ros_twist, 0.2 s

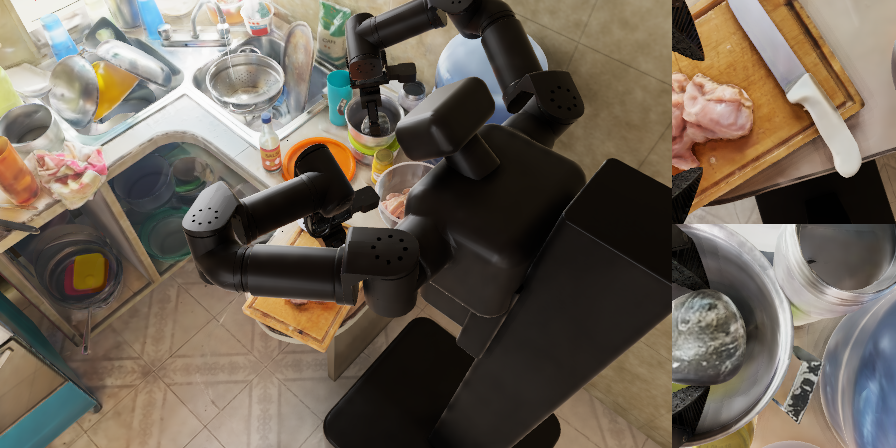R 457 -319 98, -11 -11 -99, -71 71 0, 83. L 257 88 79, -1 -5 -100, -95 30 -1, 95. Camera -212 580 1222, 39 -42 -82, -74 -68 0

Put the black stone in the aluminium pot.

right_twist: {linear: {x: 0.002, y: -0.001, z: -0.001}, angular: {x: 0.00, y: 0.00, z: -0.03}}
right_gripper: {position: 0.094}
left_twist: {linear: {x: 0.000, y: 0.000, z: 0.000}, angular: {x: 0.00, y: 0.00, z: 0.00}}
left_gripper: {position: 0.095}
